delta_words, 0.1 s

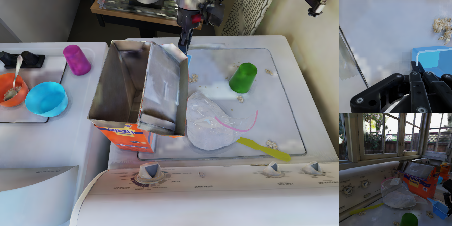R 49 505 488, -8 97 -25, -27 -26 -93, 2. Camera 547, 0 89 45, 100 0 0

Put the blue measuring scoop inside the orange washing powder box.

R right 1 up 15 away 8 tipaway 0 close 2
